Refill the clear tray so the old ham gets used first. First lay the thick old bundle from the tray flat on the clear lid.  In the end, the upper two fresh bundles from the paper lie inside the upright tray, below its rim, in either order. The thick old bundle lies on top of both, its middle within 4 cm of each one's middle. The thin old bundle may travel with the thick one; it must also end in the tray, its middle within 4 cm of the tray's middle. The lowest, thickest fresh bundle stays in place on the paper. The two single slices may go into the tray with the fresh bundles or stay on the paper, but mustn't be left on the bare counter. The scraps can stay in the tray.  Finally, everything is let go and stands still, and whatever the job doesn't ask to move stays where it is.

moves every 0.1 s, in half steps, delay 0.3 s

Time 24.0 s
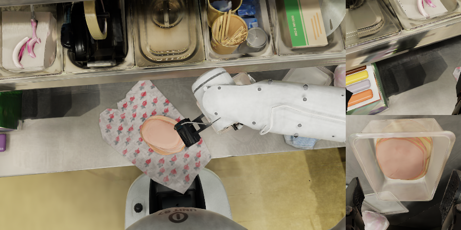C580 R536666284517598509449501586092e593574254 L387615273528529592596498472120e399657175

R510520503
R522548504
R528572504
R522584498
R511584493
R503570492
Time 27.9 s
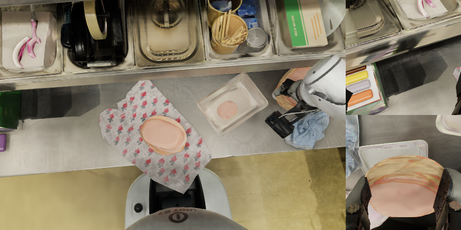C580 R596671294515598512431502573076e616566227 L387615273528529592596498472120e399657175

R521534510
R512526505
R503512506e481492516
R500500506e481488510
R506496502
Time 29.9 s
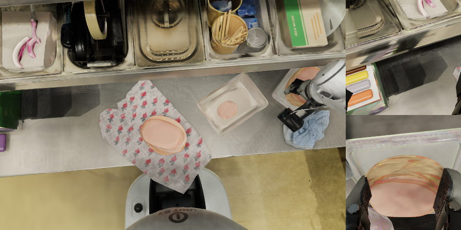C580 R609689300515598513430501571076e612570237 L387615273528529592596498472120e399657175

hold
Re494496503
R500504498e494496503
R502502498
hold
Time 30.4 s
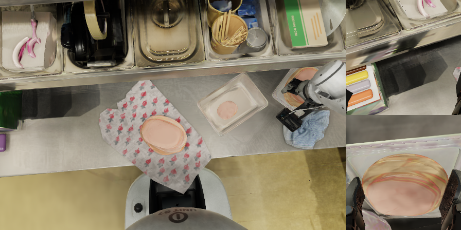C580 R609691301514598513430501571090e612571238 L387615273528529592596498472120e399657175

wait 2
R500488498
R500476498
R492446495
R483424491
R463418483502496500525
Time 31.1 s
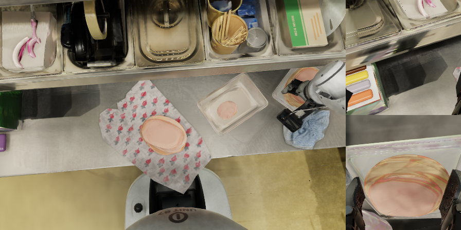C580 R609690300514598513430501572090e611569237 L387615273528529592596498472120e399657175

R452422474502492500525e465438457
R438446469502482500516e461446467
R436464473502472498500
R416486467500460498500
R400494468502450500500
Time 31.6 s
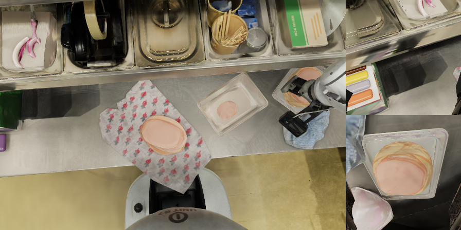C580 R601674295513598513427501569113e608559229 L387615273528529592596498472120e399657175

R381502460500440500500
R371502455500434500500
R363502453500430500500
R366504449498430500500
R366506449498430500500
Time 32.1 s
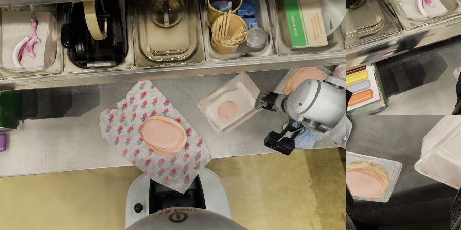C580 R577671287507598518406501533114e601552226 L387615273528529592596498472120e399657175

R366506451500432500500e455500536
R366506451500432500500e449504538
R366506449498432500500
R378504452498436500500
R387504459500442500500
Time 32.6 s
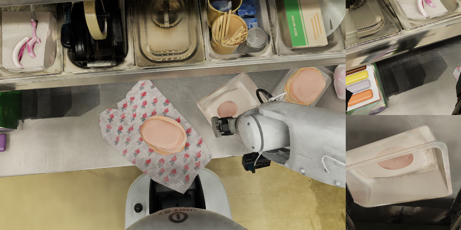C580 R542672276496598520404501474114e589550232 L387615273528529592596498472120e399657175

R404504466500452500500
R418504469500458500500
R436502477500466500500
R448502480500474500500
R465502487500484500500
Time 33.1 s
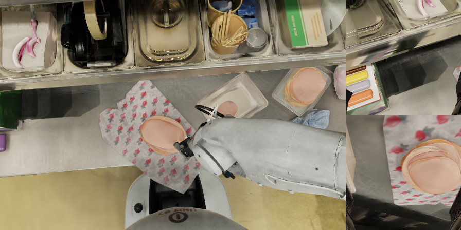C580 R514673265487598514428501430114e574551239 L387615273528529592596498472120e399657175

R477502490500488500500
R488500495500494500500
R494500498
hold
hold
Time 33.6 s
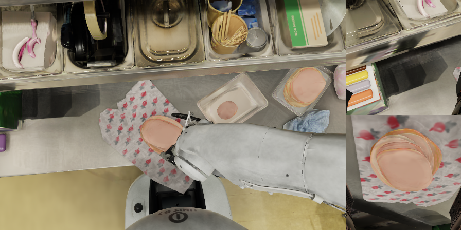C580 R504673261485598512441501419114e567552241 L387615273528529592596498472120e399657175

R498512498500502500500
R500524498
R500548498500506500500
R502568498500508500500
R504566494
R504554494
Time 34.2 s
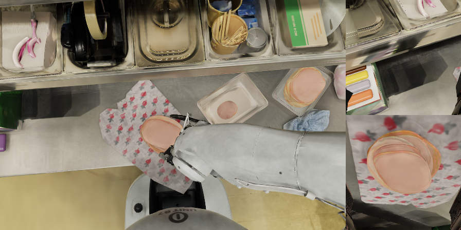C580 R503677261484598513440501420114e565553243 L387615273528529592596498472120e399657175

R502538498
R500530500
R500516502500502498460
R502506500500502498460
R500500500500500500460
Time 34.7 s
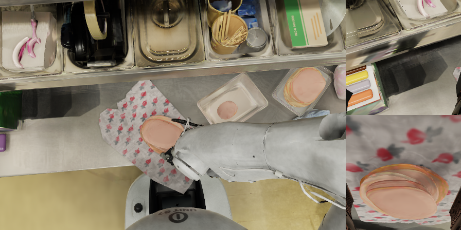C580 R504689261485598513438501421114e559561250 L387615273528529592596498472120e399657175

R498500500500498502476
R502500502500500500484
R502502502500500500485
R502500502500500500485
R502500502
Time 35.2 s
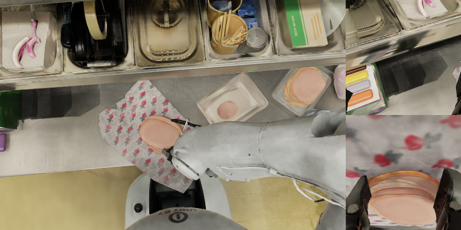C580 R504690261485598513438501421076e558562250 L387615273528529592596498472120e399657175

R502500500
R502500500
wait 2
R502486500
R502472500
R500450504500506500490
R498436506500512502490
R507440515502528502490
R516452519502540502490
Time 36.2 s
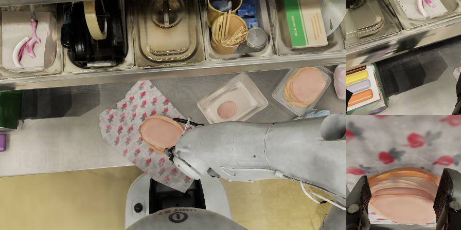C580 R505687261487598512437501422076e561560249 L387615273528529592596498472120e399657175

R526454526502554502490
R531452533502566502490
R533460535504570504490
R533470535504570504490
R535482535502570502490
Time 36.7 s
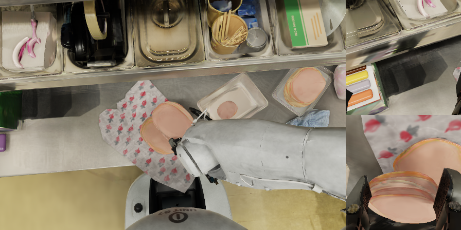C580 R512675266493598516413502450076e569554243 L387615273528529592596498472120e399657175

R537490537502572502490
R537494537502572500490e475484482
R541496538502572500490e464480477
R541496543504570498490
R543496542504572498490
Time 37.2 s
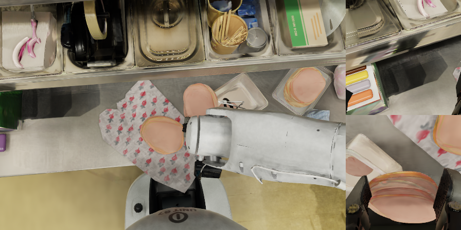C580 R524671274504598518401501515075e574553241 L387615273528529592596498472120e399657175

R537496539504566500490
R537494537504560498490
R530496531502548498490
R522496526502538500490
R512496519502526500490
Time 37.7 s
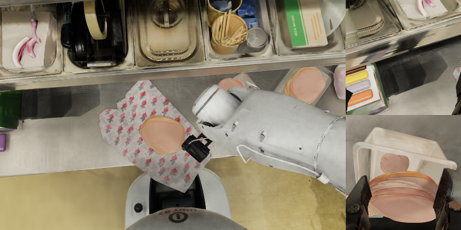C580 R535671281514598512429502571075e567550238 L387615273528529592596498472120e399657175

R509498513502516498490
R501498506502506500490
R498500504
R496500504
R496498502
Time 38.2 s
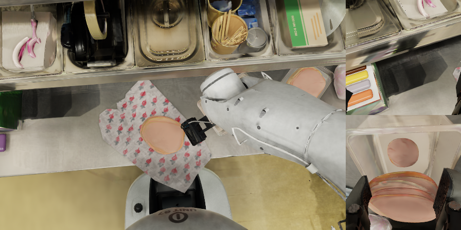C580 R541671285517598508450502587075e563549237 L387615273528529592596498472120e399657175

R496498502
R496498502
R496500502
R496500502
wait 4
R500514498
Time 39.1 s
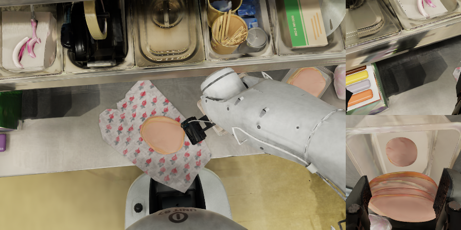C580 R540670285517598509451501587075e562550238 L387615273528529592596498472120e399657175

R500528496
R505558492
R507582491
R507580489
R507566491e498542544
R506546499e505532533
R502534496
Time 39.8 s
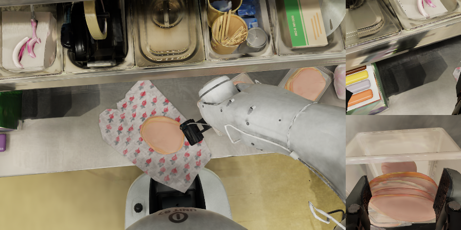C580 R540682285516598510450500587075e561555244 L387615273528529592596498472120e399657175

R500516500500500498517
R504504500500500498517
R504500500500500498513
hold
hold
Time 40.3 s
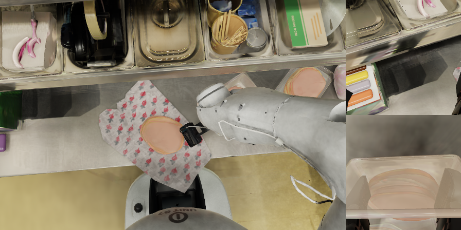C580 R540691285517598509450501587083e560561250 L387615273528529592596498472120e399657175

hold
R502486498
R502474498
R500442502
R498420502
R501420508
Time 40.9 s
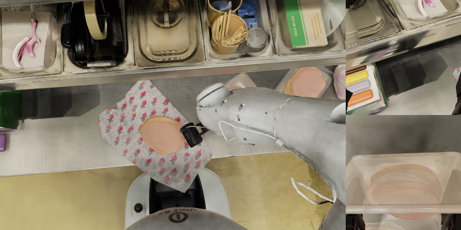C580 R541689284518598509450501587090e560559249 L387615273528529592596498472120e399657175

R509432507502498502500e545470466
R533458511502496502500e562486483
R553478514502494502500
R589494517500492502500
R613500521500490502500
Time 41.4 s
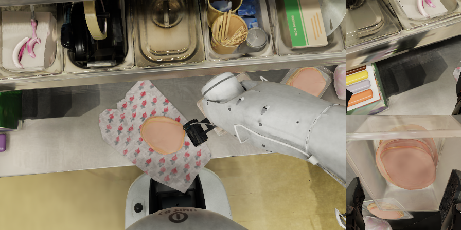C580 R543674285518598509449501586090e567552240 L387615273528529592596498472120e399657175

R629502523498490502500
R631502523498490502500
R630502525500490502500
R630502527500490502500
R622502526500492504500
